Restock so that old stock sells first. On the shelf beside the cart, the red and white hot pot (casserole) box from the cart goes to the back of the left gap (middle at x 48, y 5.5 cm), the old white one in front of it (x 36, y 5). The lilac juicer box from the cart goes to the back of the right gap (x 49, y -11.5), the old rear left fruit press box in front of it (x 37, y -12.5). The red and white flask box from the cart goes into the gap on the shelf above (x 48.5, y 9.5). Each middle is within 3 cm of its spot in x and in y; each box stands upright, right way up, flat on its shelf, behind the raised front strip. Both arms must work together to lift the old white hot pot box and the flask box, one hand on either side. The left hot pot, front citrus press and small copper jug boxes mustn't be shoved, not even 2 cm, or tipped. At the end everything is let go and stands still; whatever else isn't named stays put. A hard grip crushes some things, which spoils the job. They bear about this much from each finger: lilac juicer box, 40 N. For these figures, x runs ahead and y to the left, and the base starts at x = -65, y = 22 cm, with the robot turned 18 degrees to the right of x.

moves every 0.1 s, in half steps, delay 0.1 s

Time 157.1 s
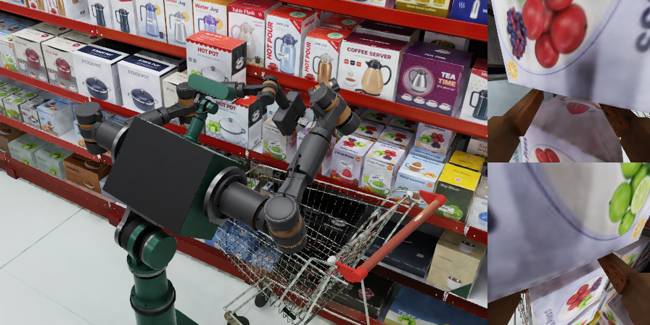C534 R577769680534586538547449572050e564686581 L550770700544586525450546427051e444725689 E500530

R497514503 L502514496
R494512502 L501512494
R494514502 L499512496
R494510502 L500508497
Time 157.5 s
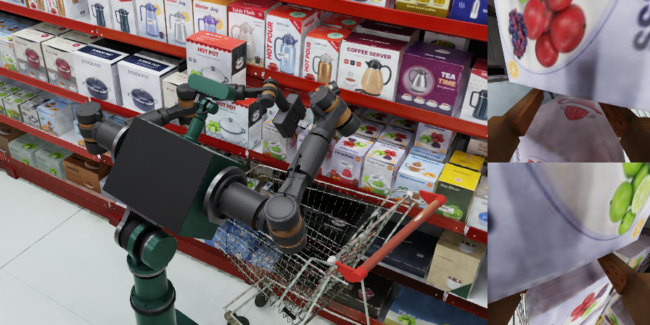C534 R578772680535586538547449572050e564687582 L550772700545586525450547427051e443726690 E500530

R496504501 L502504496
R502504496 L496504498
R511504491 L493504501
R511504491 L494504502
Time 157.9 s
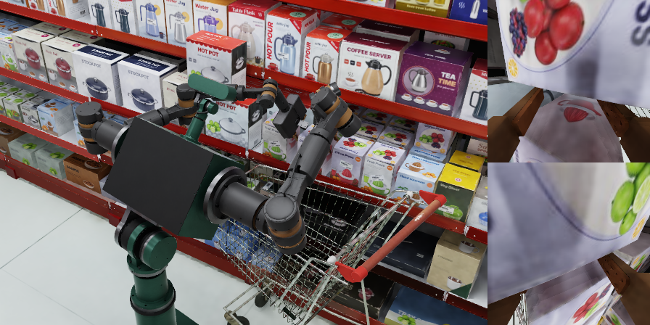C534 R579773679534586539548449571050e565687581 L550772699545586524450547427051e443726690 E500530

R508504494 L494504502
R501494492 L497504500
R494482489
R491476489
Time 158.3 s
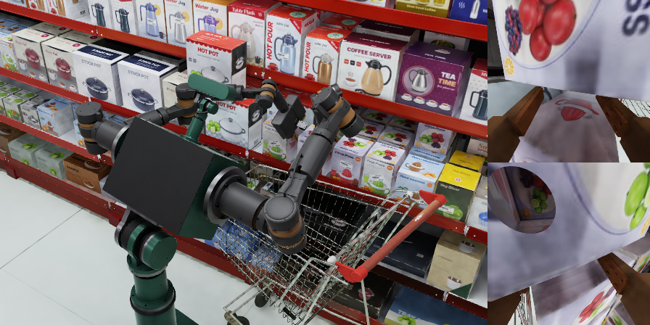C534 R578773678533586539548449572050e566686579 L550773699546586524450547427051e442727691 E500530

R491476489
R491476489
R495486494
R495486494
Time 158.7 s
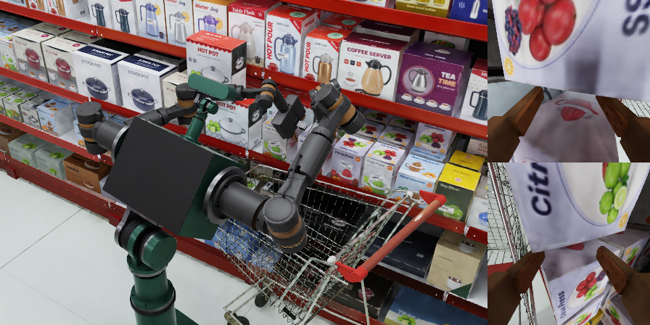C534 R576768676533586539548449572050e566682577 L550773699546586524450547427051e442727691 E500530

R494482489
R493476488
R491476489 L502500499
R491476489
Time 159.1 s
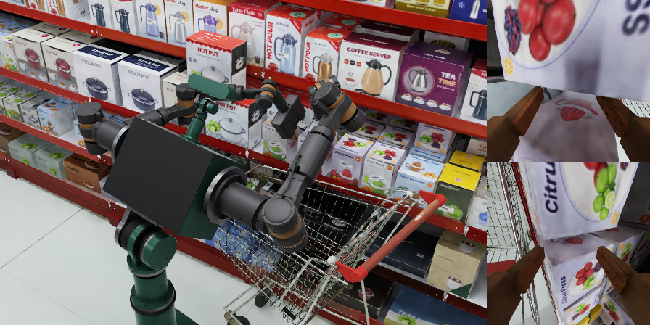C534 R575764674533586539548449572050e566680575 L549773699546586524450547427051e442727691 E500530

R495486494
R496492495 L506502498
R496490495 L511502494
R497494497 L512502490
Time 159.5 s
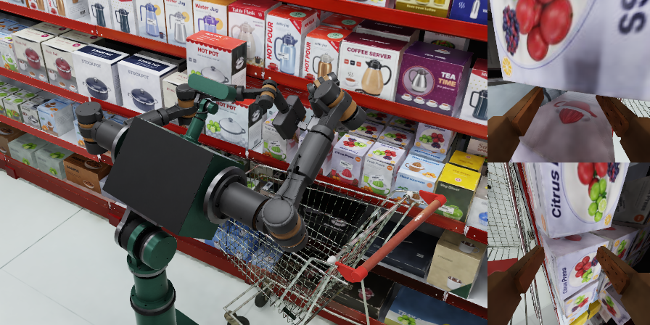C534 R574761672533586539548449572050e565677573 L550773698546586523450546427051e443727691 E500530

L511502491
L506500495
hold
L493500504
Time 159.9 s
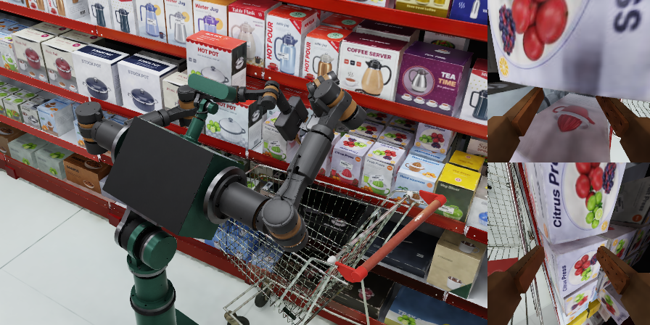C534 R573760672533586539548449572050e565676573 L552773696546586523450546427051e444727688 E500530

L485502510
R488484482 L474484493
R475466464 L464466472
R465446446 L452448454
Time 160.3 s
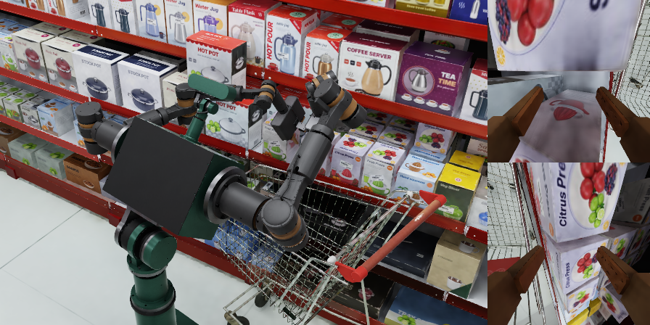C534 R571758669533586539548450572050e565674571 L548772695545586522450545426051e442726692 E500530

R457436432 L441436445
R453430430 L439430442
R453430430 L439430442
R474460459 L466458468
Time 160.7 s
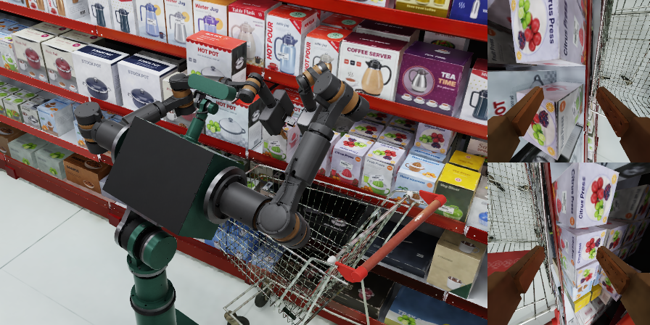C534 R562745655532586538548450572050e563663560 L535759683545586523450546427051e437720698 E500530

R495488491 L494486492
hold
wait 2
L491502523504500499500e487496513
L463500580514494501500e458484540
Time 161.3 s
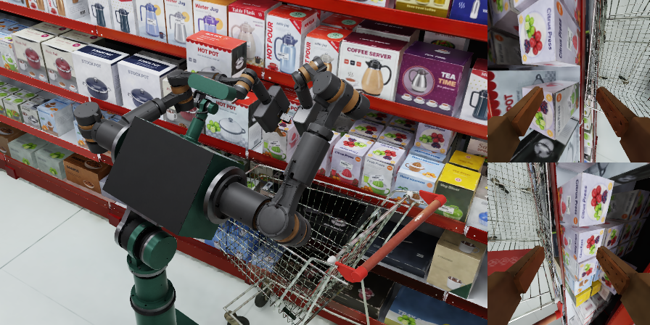C534 R559741652532586539548449572050e562659555 L532754681546586523450546427051e434716700 E500530

L427498638522488505500e426470564
L405500662525486508500e407462572
L401504647522486508500e406466562
L429504596512490505500e434480539
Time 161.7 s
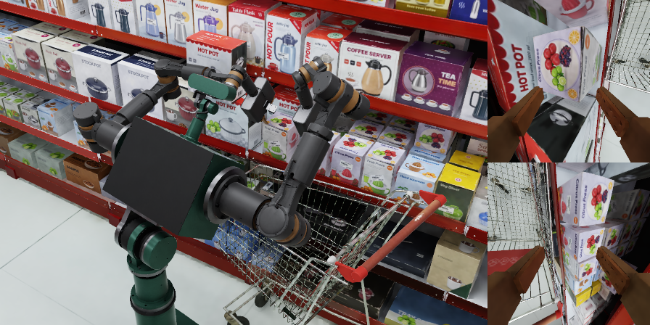C534 R559741652532586539548450572050e562659555 L519755704541583537453554431051e423712710 E500530

L469502538504496502500e472492516
L495500507
hold
hold
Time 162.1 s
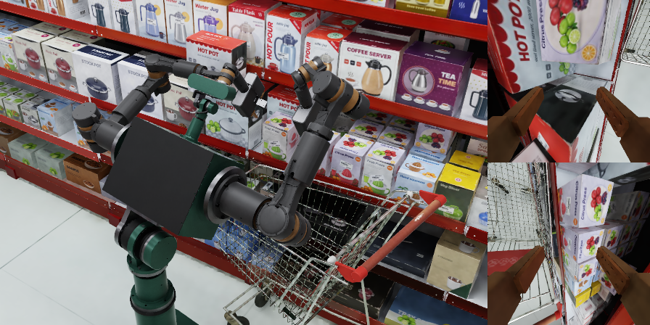C534 R559741652532586539548450572050e562660556 L509755717538582544455557432051e413709715 E500530

hold
R500504500502502499500e500500500
R502512499e503504503
R503522497500506500500e509512508
R505532496500510500500e514518514
R505542496500510500500e518524519
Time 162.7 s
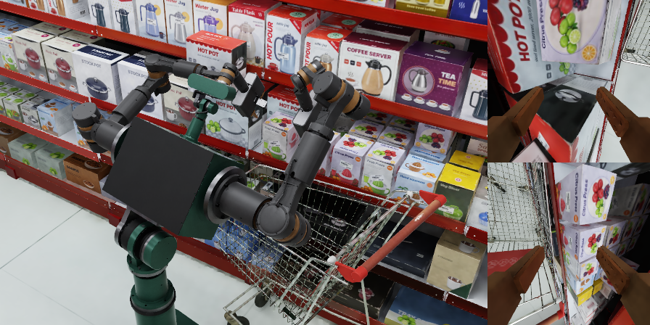C534 R560743652534586539550448570050e563660557 L510755717538582544455557432051e413709715 E500530

R506548495500512500500e521530522
R505552496503514500500e523536525
R503556497506516501500e526542528
R502560499506518501500e525546531
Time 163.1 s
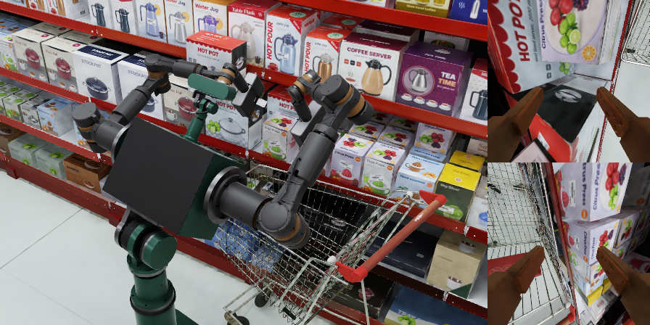C534 R562754651539584537557447563050e567668562 L510755717538582544455557432051e413709715 E500530

R498560501508518501500e527552532
R497560505514518501500e528556531
R495558507517520502500e527562530
R492554509519522505500e525566531
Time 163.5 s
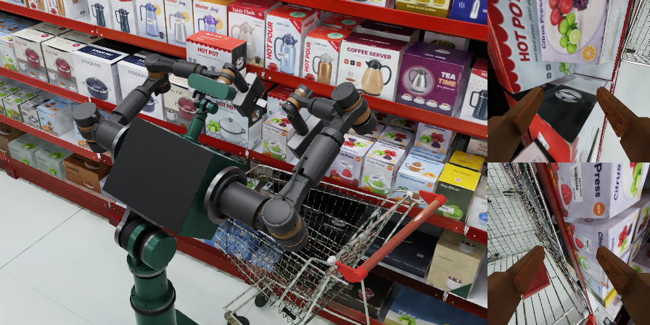C534 R562766652545581538565441548050e573679569 L510755717538582544455557432051e413709715 E500530

R486550514524522507500e526568528
R483546517525522508500e522572526
R480542519530520511500e522574523
R480536519534522513500e521574519
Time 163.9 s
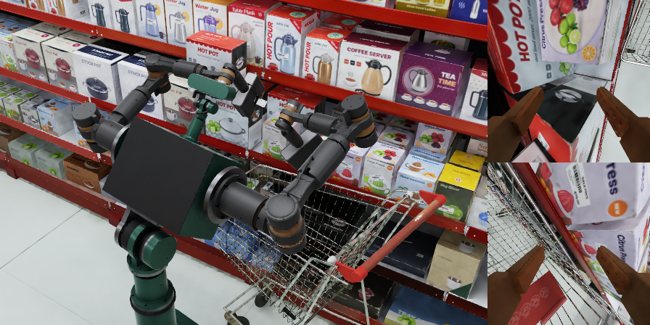C534 R560775655548576544573438527050e577691574 L510755717538582544455557432051e413709715 E500530

R477530519534524516500e517576517
R474524522535522518500e513576515
R475518520536522519500e512574511
R478512518536524522500e509572508
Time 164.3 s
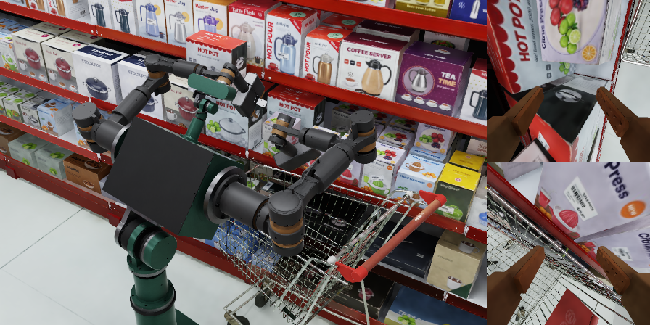C534 R555781661549567556583445493050e581709578 L510755717538582544455557432051e413709715 E500530

R480506517537524524500e508568506
R481502515536522525500e505564503
R485500513533520525500e506562501
R488498510532520523500e503558500
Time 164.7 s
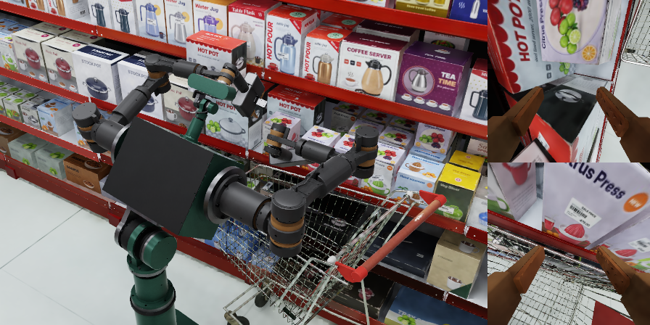C534 R551781666549558565587466465050e583723579 L510755717538582544455557432051e413709715 E500530

R489496506531518521500e500550500
R491494505526516520500e499544498
R495496504521514516500e499538498
R497496503517510514500e499530498
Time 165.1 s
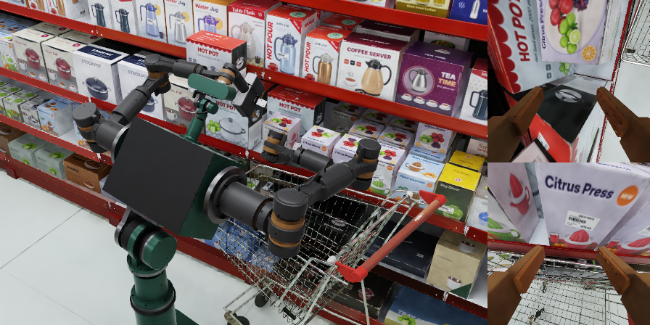C534 R549779668550550571585489448050e583733579 L510755717538582544455557432051e413709715 E500530

R498496501513508510500e500520497
R500498500507506505500e499512498
Re500504500
hold
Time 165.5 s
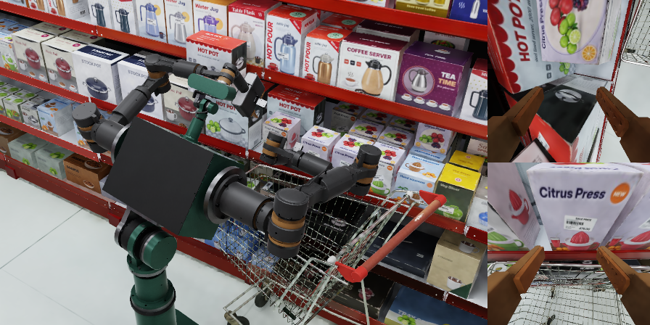C534 R549779668551548572582498443050e583737579 L510755717538582544455557432051e413709715 E500530

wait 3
R508506509500500500506
R514512517500500500506
R517514517
R515514519
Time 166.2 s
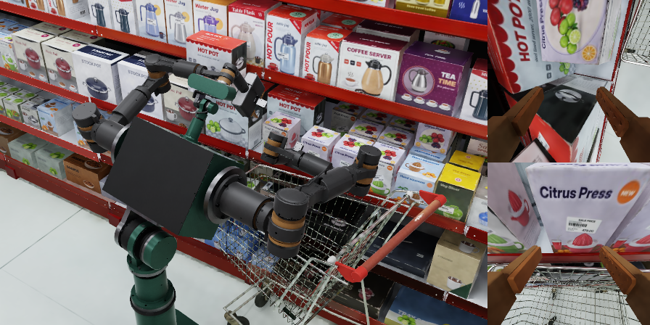C534 R550779670550548572582499443056e583738579 L510755717538582544455557432051e413709715 E500530

R515514519
R518514519
R518514519
R517514517500500500500
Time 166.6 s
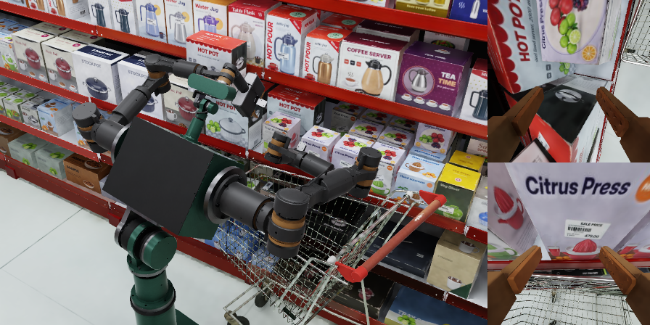C534 R553782675550548572582500443056e583739579 L510755717538582544455557432051e413709715 E500530

R517510520
R518504522
R516502523
R516502523
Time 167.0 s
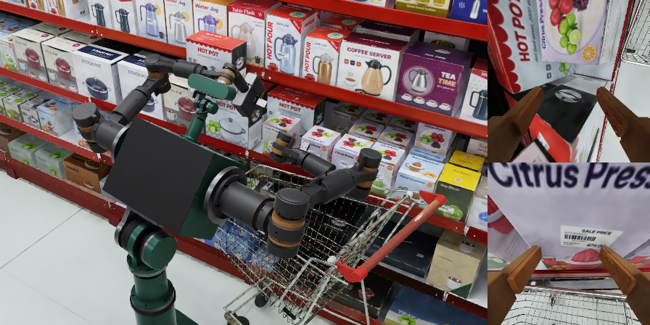C534 R557784679550548572582499443056e583740578 L510755717538582544455557432051e413709715 E500530

R516500523
R516500523
R516502523
R512502518
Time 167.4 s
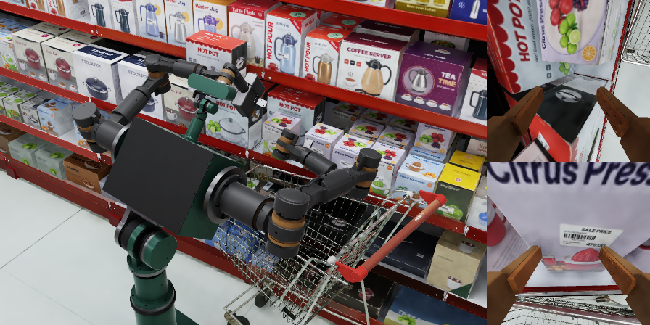C534 R560784684551547572582499443056e582740579 L510755717538582544455557432051e413709715 E500530

R512500518
R515502521
R516500523
R516500523
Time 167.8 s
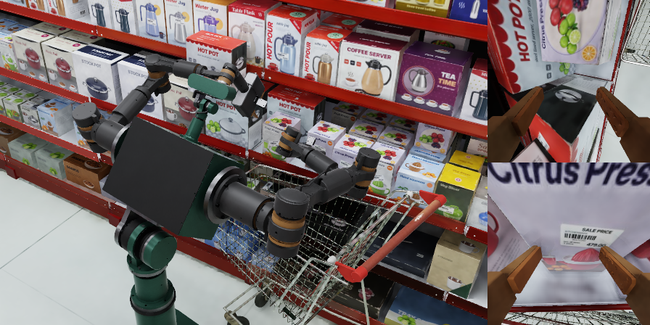C534 R563784688551547572582499443056e582740580 L510755717538582544455557432051e413709715 E500530

R516500523
R516500523
R516502523
R516502523
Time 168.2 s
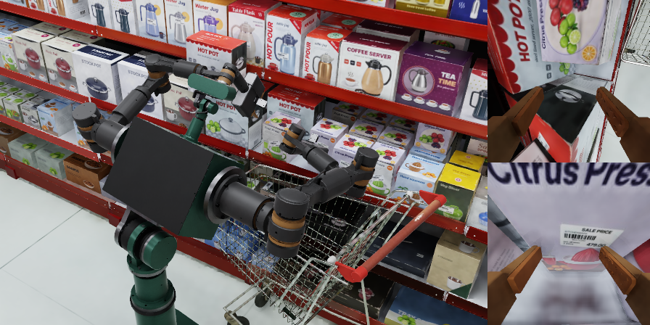C534 R566784693551547572582499443056e580740581 L510755717538582544455557432051e414709715 E500530

R515500521
R513500523
R515500524
R516500523
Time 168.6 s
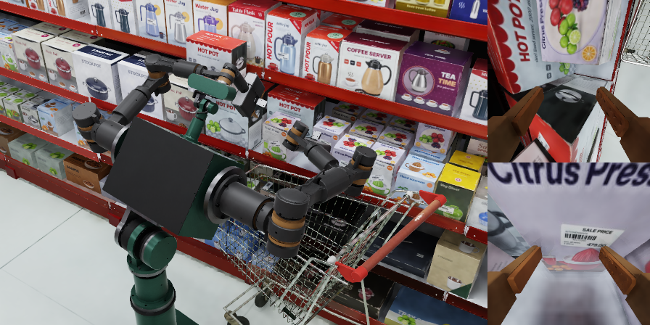C534 R570784699551547572582499443056e579740582 L510755717538582544455557432051e414709715 E500530

R516500523
R516502523
R515500524
R516500523
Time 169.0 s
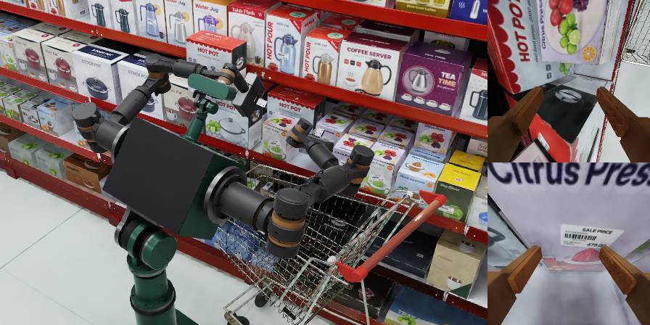C534 R573784703551547572582499443056e577740584 L510755717538582544455557432051e414709715 E500530

R486476480
R459452438
R457444432
R465448435
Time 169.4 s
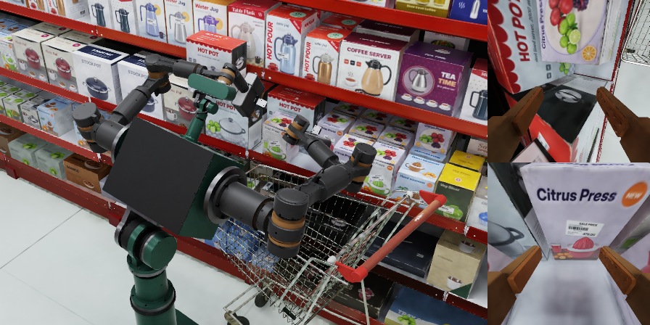C534 R568778698550548572582499443056e579736582 L510755717538582544455557432051e413709715 E500530

R473444426
R482438419
R490434415
R490434415
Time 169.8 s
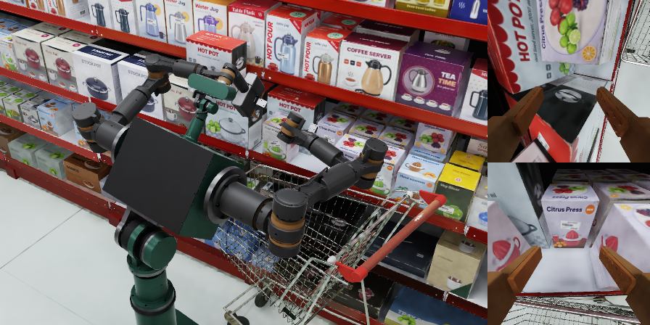C534 R563768683550548572582499443056e585730577 L510755717538582544455557432051e413709715 E500530

R491436417
R492438421
R496464457
R500488490
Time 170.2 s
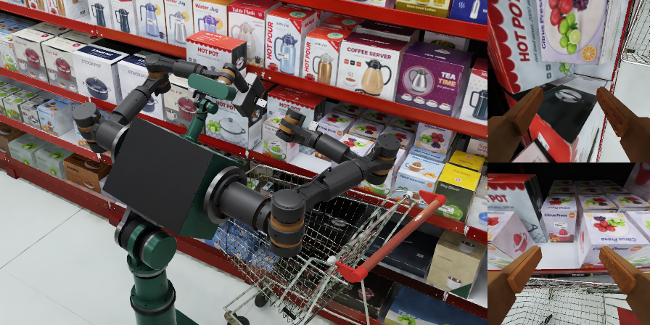C534 R561754664550548572582499443056e591720570 L510755717538582544455557432051e414709715 E500530

hold
hold
hold
L502512506501500502473
L506522511501500502473
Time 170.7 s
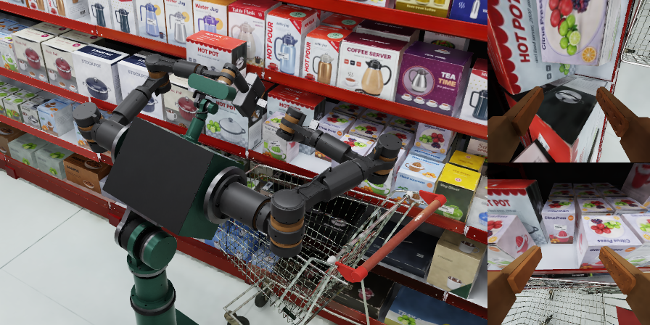C534 R561752664551547572582499443056e592719569 L510755717538582544454557432051e414709715 E500530

L509524511500500500482
L509526511498500501494
L509526511
L510524512
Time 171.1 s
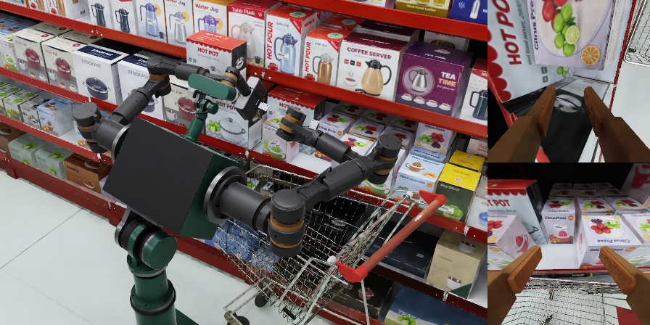C534 R561752664551547572582499443056e592719569 L512760718537582543454557432027e415712715 E500530

L509524511
L509526511
L505516506
L505516506
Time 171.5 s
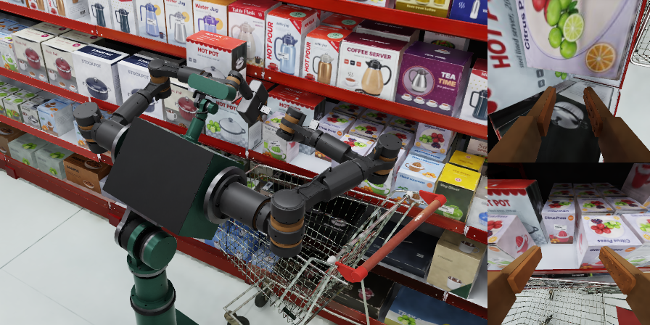C534 R561752664551547572582499443056e592719569 L514764721537582543454557432026e416714715 E500530

L509520511
L510524512
L510524512
L516516500499502498500
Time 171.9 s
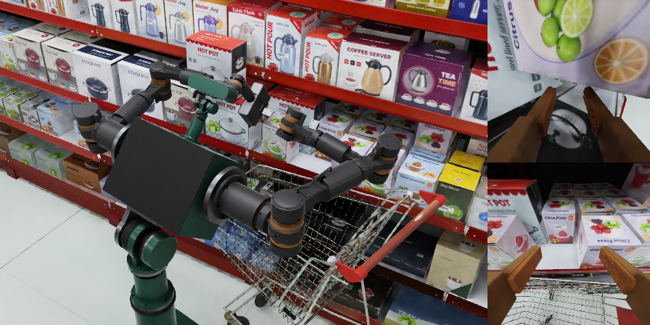C534 R561752664551547572582499443056e592719569 L516769723537582543454557432026e417716715 E500530

L521506488497504497500
L523502484
L523502484497504497500
L524500482499504496500
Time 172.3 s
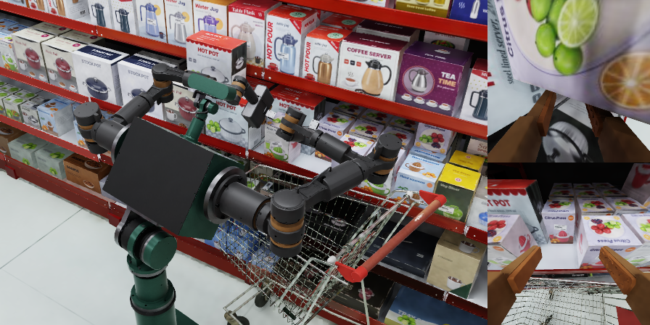C534 R561752664551547572582499443056e592719569 L520770721539582542453557432026e419718714 E500530

L524502485497502497500
L524502482497504497500
L520502486
L520500486497502497500
